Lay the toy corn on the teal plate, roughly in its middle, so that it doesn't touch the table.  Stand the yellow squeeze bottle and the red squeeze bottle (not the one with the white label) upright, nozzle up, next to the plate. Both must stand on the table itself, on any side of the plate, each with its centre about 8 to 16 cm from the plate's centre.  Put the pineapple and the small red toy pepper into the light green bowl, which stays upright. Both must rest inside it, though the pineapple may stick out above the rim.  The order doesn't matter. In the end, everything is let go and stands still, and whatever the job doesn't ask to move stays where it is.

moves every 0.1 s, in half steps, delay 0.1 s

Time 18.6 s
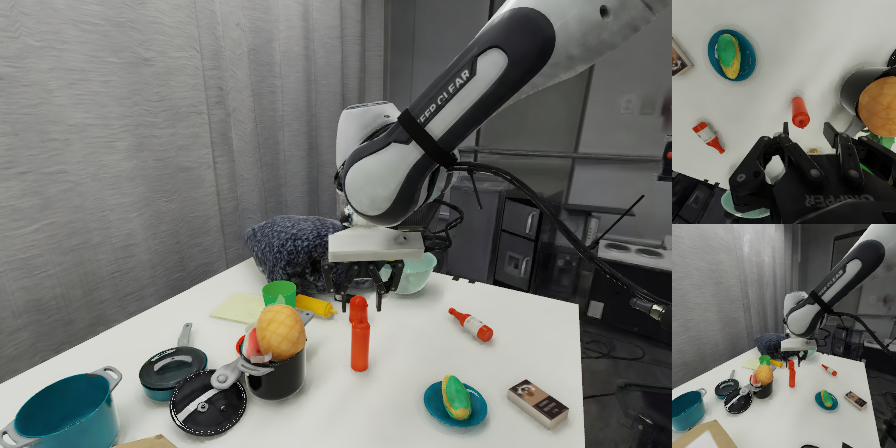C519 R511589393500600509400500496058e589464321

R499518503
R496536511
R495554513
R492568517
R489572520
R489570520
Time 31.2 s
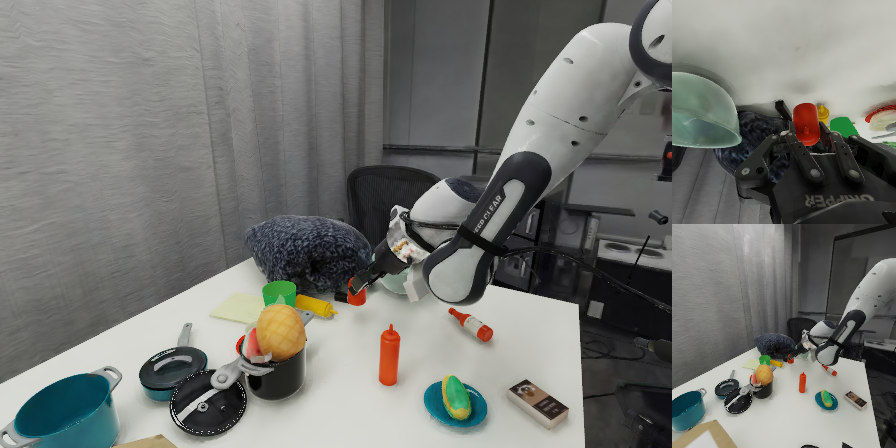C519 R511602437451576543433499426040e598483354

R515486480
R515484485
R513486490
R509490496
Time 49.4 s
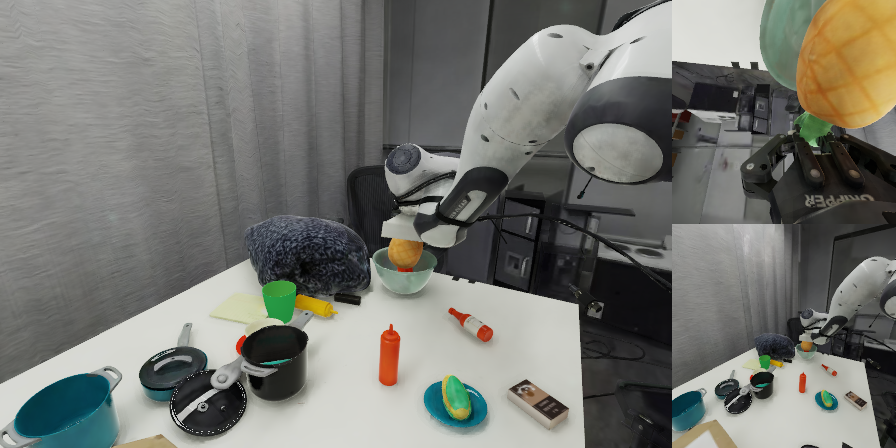C519 R557586487529564571407500538023e578497343

R486552504
R489526505
R491508504
R491500504502500499540
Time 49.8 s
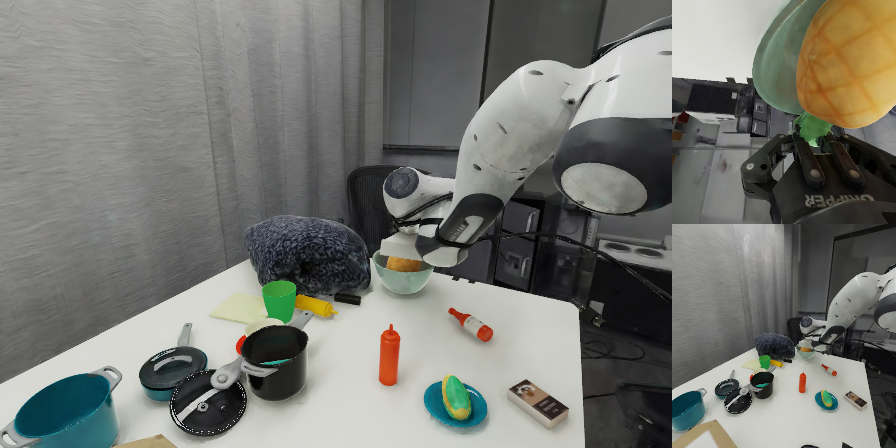C519 R556593487529563572407500537023e577502344

R493498503502500499540
R495498502502500499540
R498502501502500499533
R497502499502500499524
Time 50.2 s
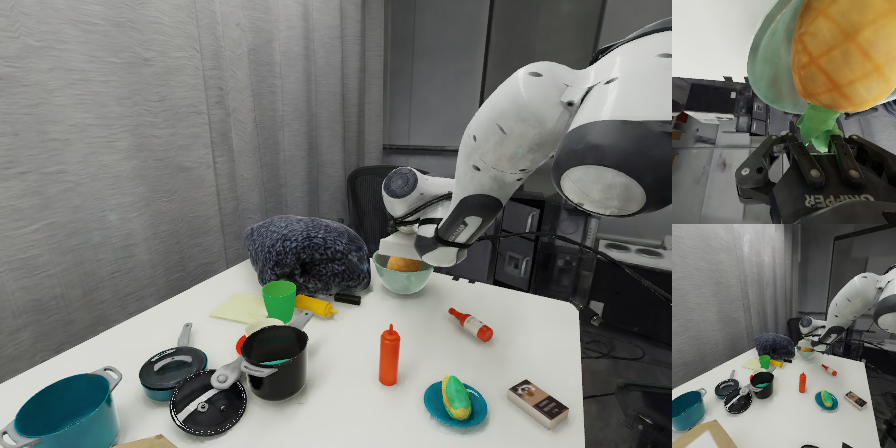C519 R555593487528563572407499537049e577503344

R499502498501500497515
R499502498499500498507
R500500500
hold
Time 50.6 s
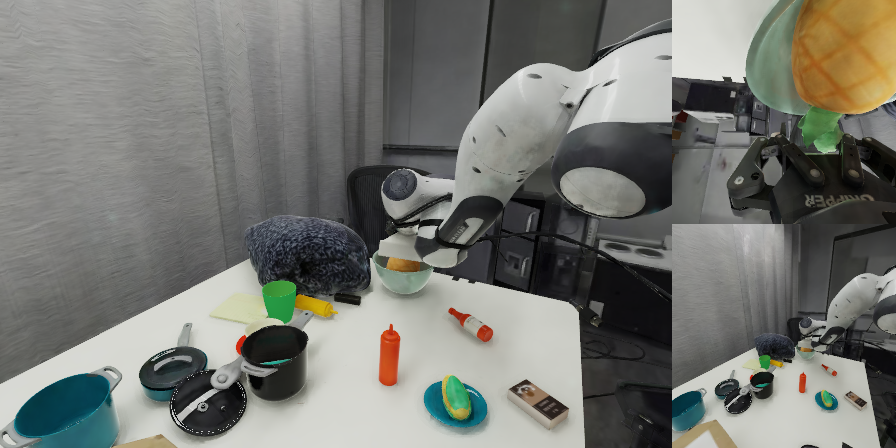C519 R555593487528563573407500537065e577503344

hold
hold
R500502496
hold
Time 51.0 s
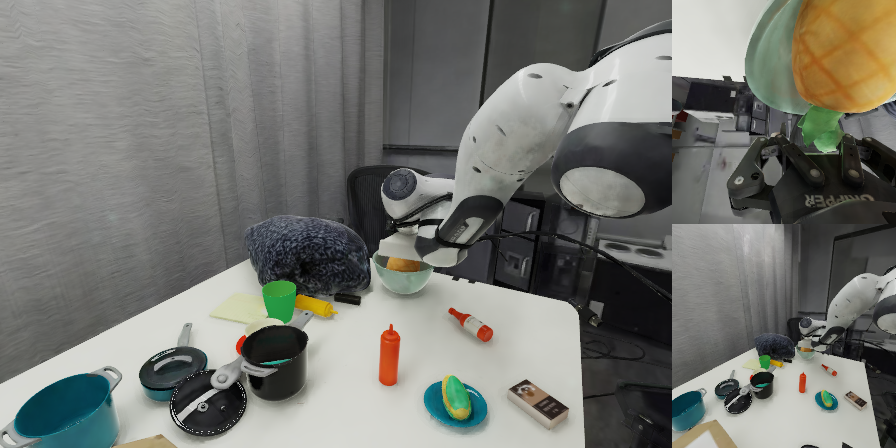C519 R555593488529563572407500537065e577503344

hold
hold
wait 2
R499470492
R495442485
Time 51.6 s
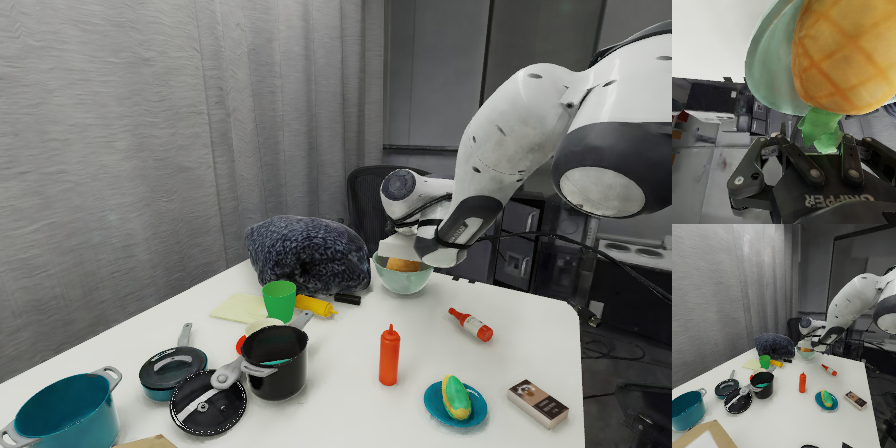C519 R555593487529563572407500537065e577502344

R487426471500498500500
R483420457497494499500
R472438427491476495500
R464458404488458492500
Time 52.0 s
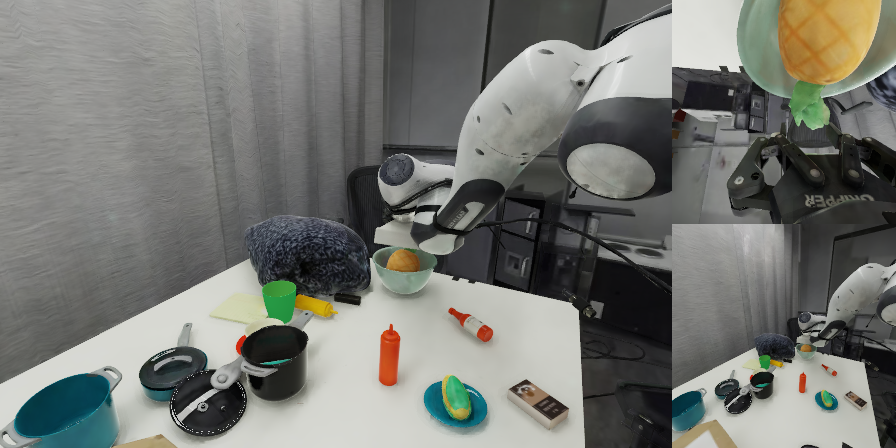C519 R551582486526562574406499534065e577496341

R443476372483434490500
R430488347479418492500
R418500331476408491500
R410506323474404492500
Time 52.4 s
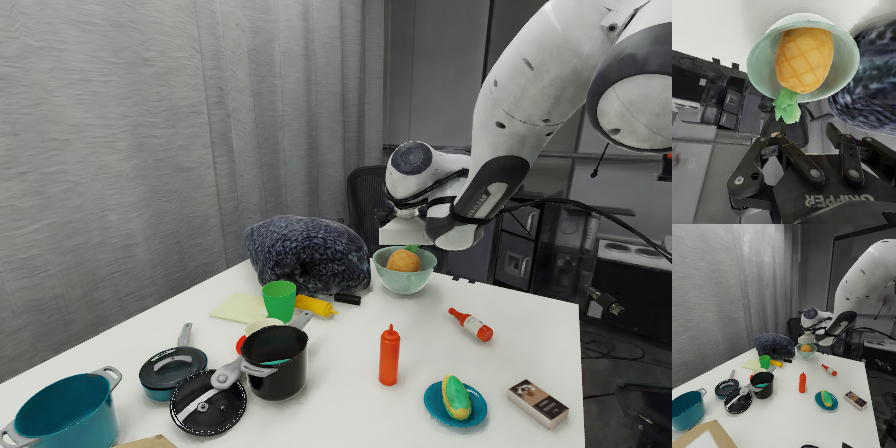C519 R537580471502566575400506498065e580484336

R404518328474408492495
R401526341477412493495
R400536359480416494492
R401546371482420495500
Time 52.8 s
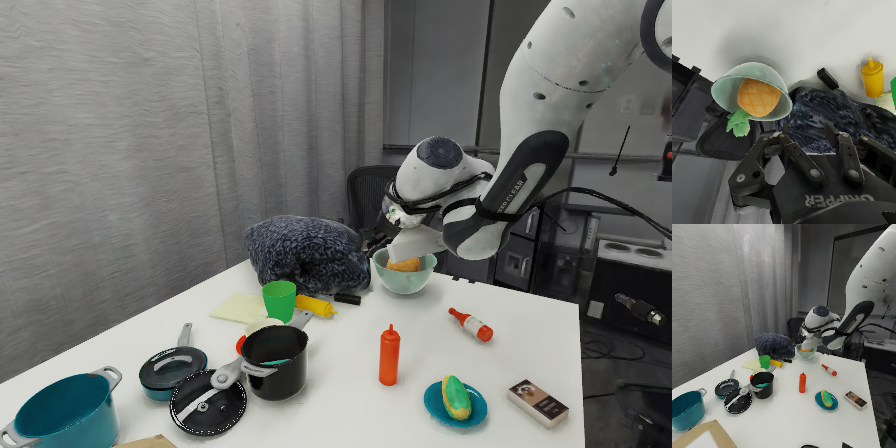C519 R518585446474576560412507453059e589476338

R408560397485424496492
R414574420485428496500
R432588465490452498500
R442602502495474498500
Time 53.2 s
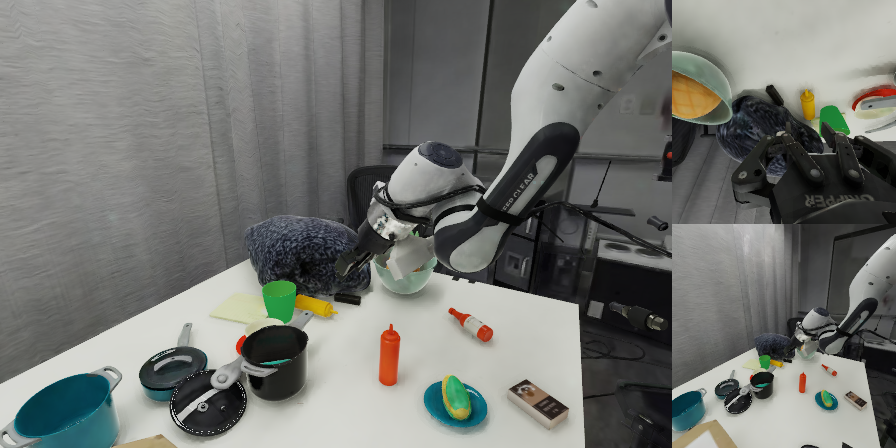C519 R502590430457581540436504423051e598478349

R452612526497490499500
R459614531
R475590528
R489566525
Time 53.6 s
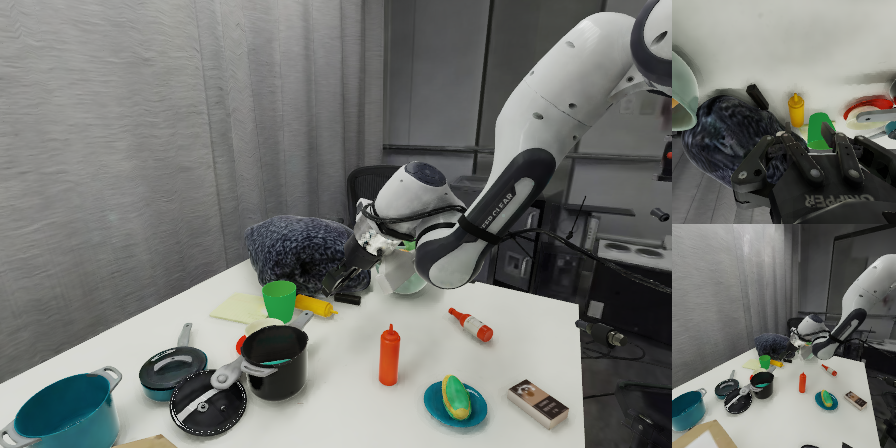C519 R495601432454580537440503420051e598486356

R502546519
R508538514
R512536508
R515538504
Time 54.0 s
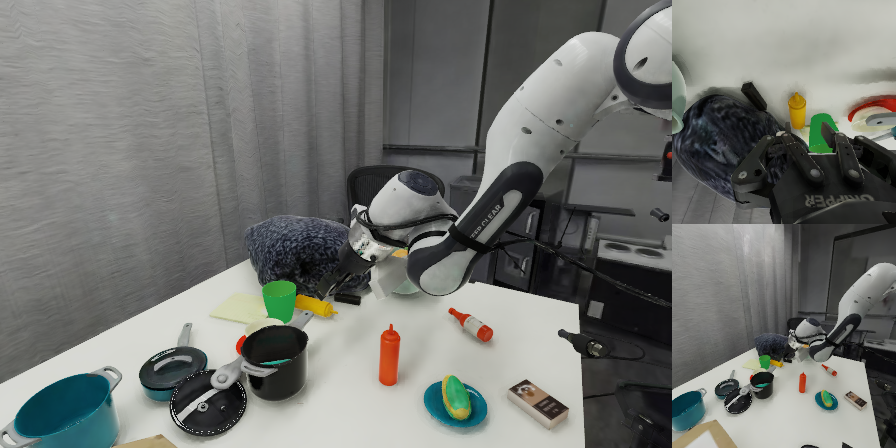C519 R493602433453580538440503420051e597491357

R514534502
R511524504
R504512505
hold
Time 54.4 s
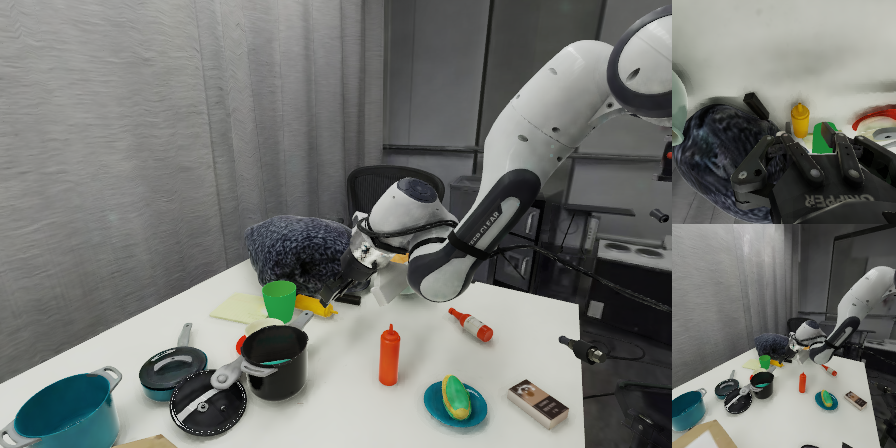C519 R495607434456581537440504420051e596492358

R498496501
R499494498
R501496497
R501498497
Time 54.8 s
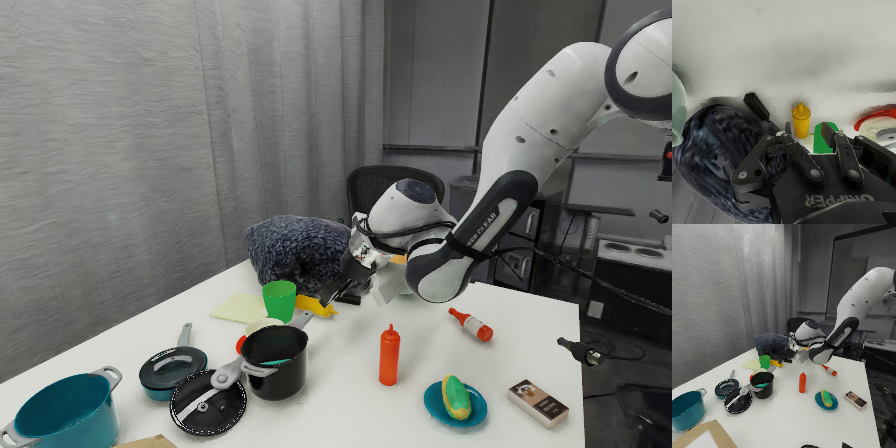C519 R495607434456581538439504421051e596493357

R502498499
R501498497
R501496497
R501496497
R501498497
R503498497
R504498498
R494516507501496506500
R487534515501492513500
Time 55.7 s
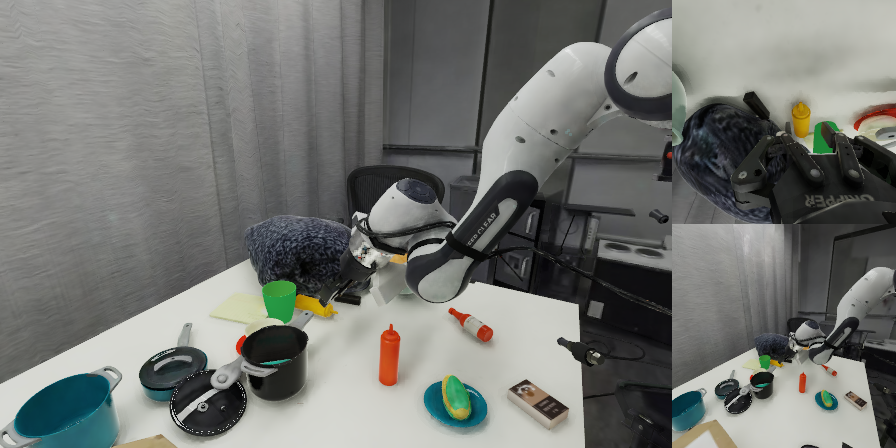C519 R494606434455581538440504420051e596494358

R477550523500492511500
R470562531500494509500
R466558531499498507500
R464550527499500507500
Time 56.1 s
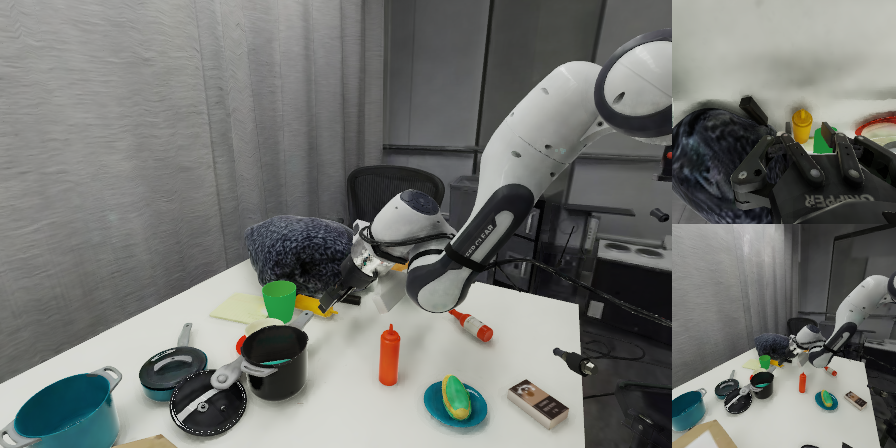C519 R493613436451580536443502418051e596499360

R473534523501500506500
R480520520
R486510517
R488504512
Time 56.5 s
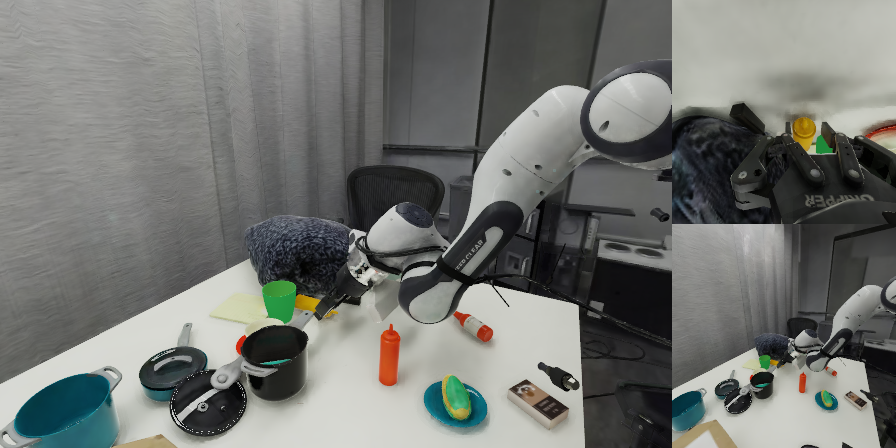C519 R491617437450579536443502418051e595505362

R489504509499500503460
R492506508499500503460
R498506505498502501460
R502506505500502500461
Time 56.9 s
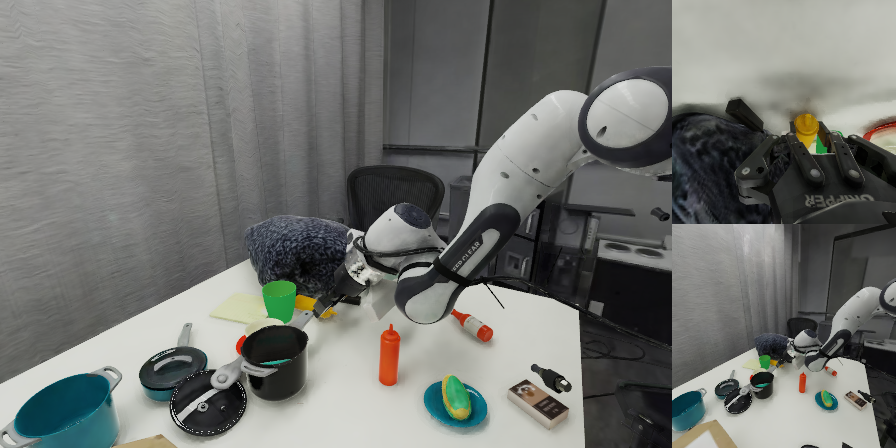C519 R489617438449578536443500418030e595507362

R503504503499500498470
R504504498499500498473
R516484491499500498473
R528466483499500498473
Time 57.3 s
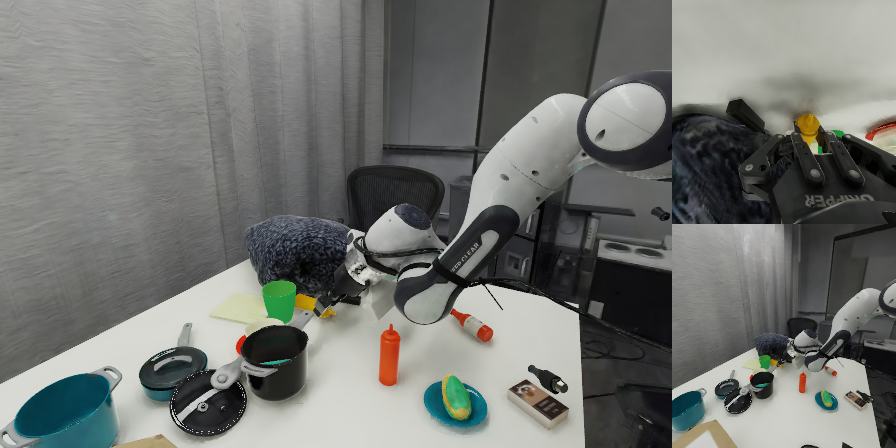C519 R489617439448578536443500418027e595507363

R544436472
R559410461
R573390452
R583382445
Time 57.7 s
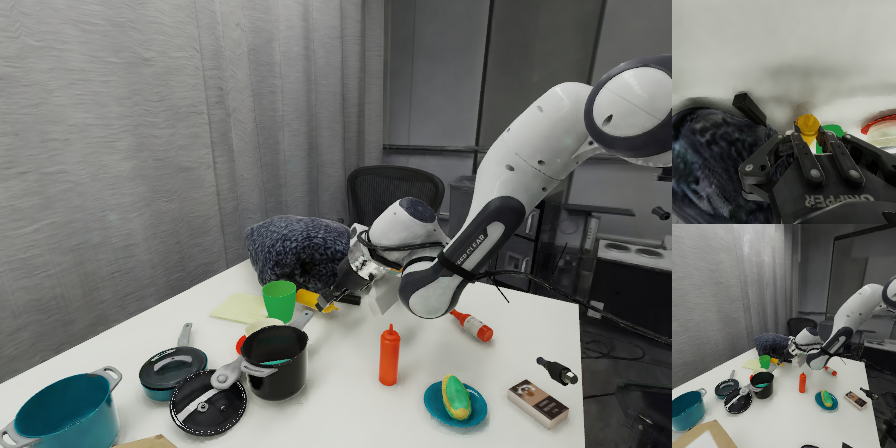C519 R492610438447577536443500418027e598500361

R581396446
R577412446496502495490
R560440453
R545462458
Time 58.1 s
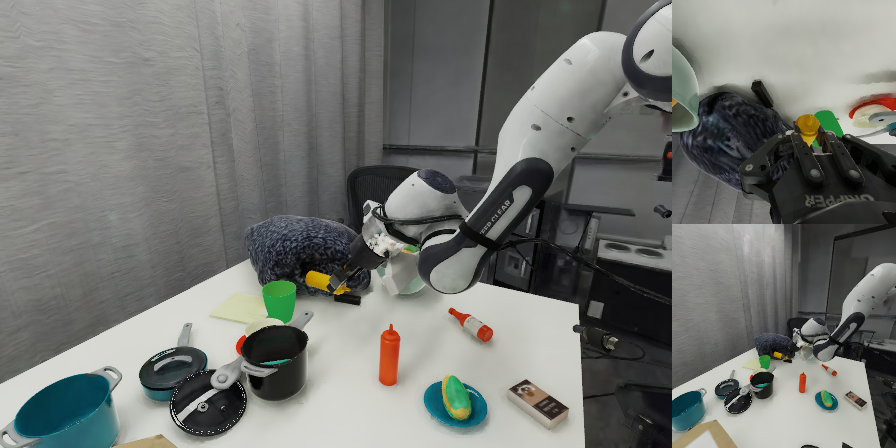C519 R499597434448577537443501418027e602488359

R533478466
R523484472
R518484477
R516482482
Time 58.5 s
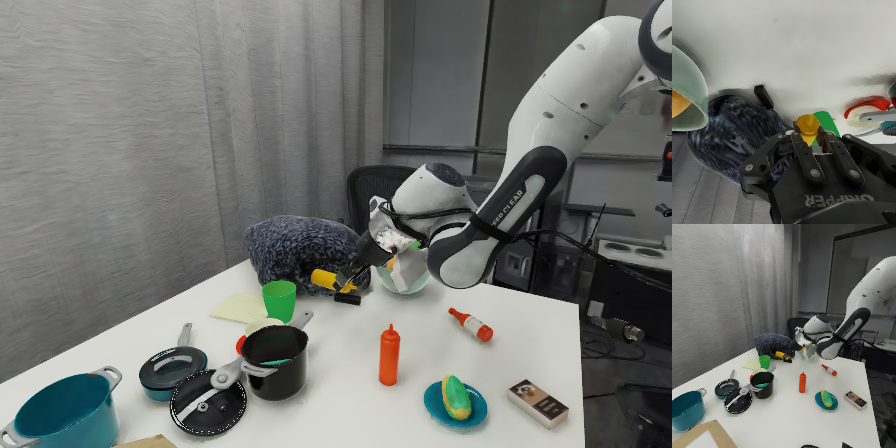C519 R501597432449578536443500418027e604484357

R515482485
R513484490
R508490494
R503498497e492494492
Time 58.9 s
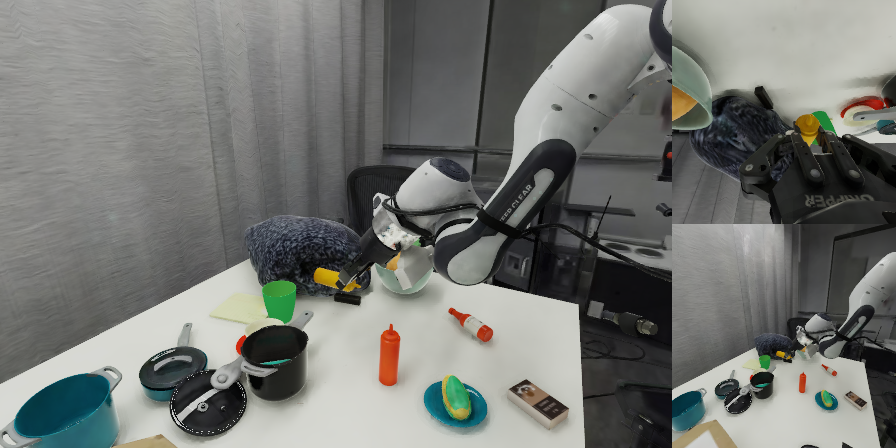C519 R503594430450579536443500418027e605481356

Re491502495
R496506502
R494504505
R494502505
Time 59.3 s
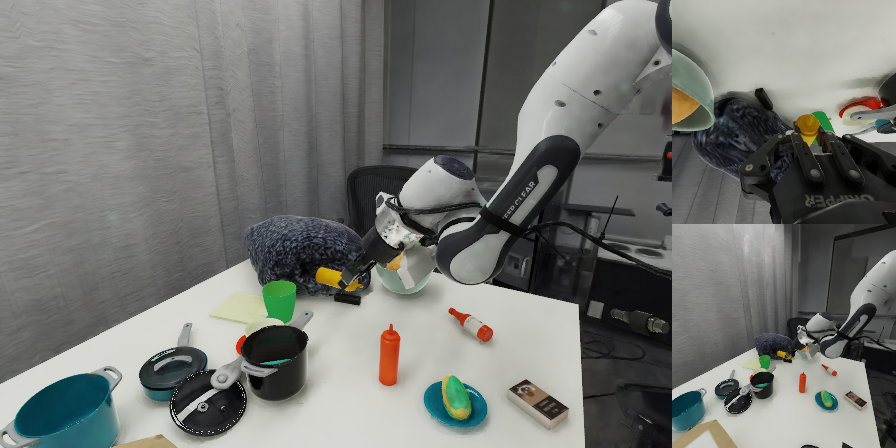C519 R504594430449579535442499418027e605480356

R494502505
R493504503
R495502502
R497502503
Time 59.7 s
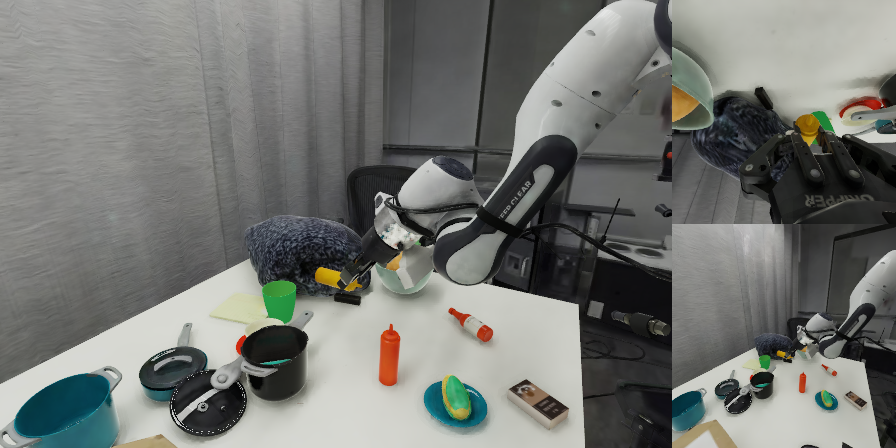C519 R503594430449579535443500418027e604480355

R498502505
R498502505
R497502503
R497502503
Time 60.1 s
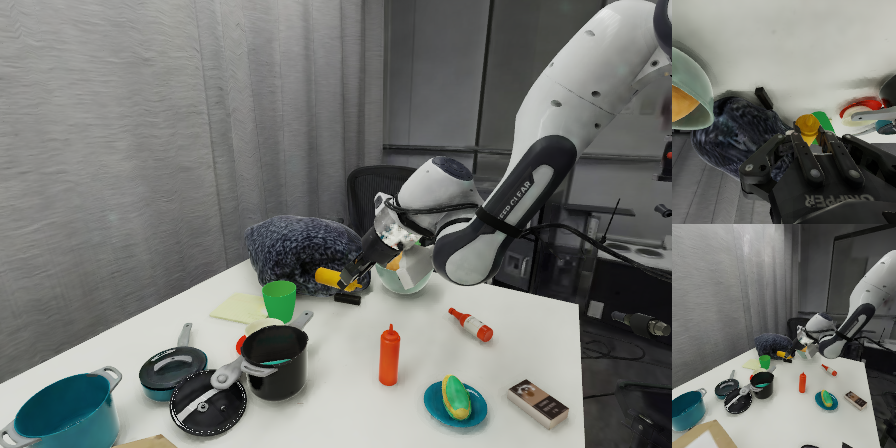C519 R503594430449579536443500418027e605480355

R497502503
R516502491497498488490
R535502480493494475490
R570502460485488452490
R598492445481482434490
R623480432477480423490
